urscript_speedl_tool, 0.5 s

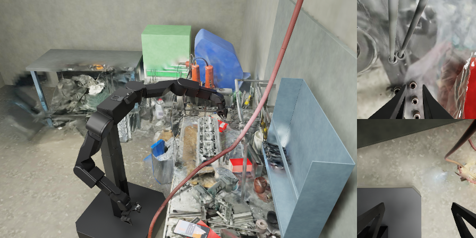R -287 1542 1098, 41 90 -16, -36 0 -93, 99. L 356 1178 1717, 28 91 -32, -45 -16 -88, 23. Base. Camera 1214, 0 56 83, 100 0 0

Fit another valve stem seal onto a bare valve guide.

speedl(in_tool([0.000, 0.000, 0.000, 0.00, 0.00, 0.00]), a=5) # right
rq_move(2) # right
speedl(in_tool([-0.007, -0.001, 0.009, -0.01, -0.01, 0.01]), a=5) # left
rq_move(194) # left
set_base([0.000, 0.000, 0.000])
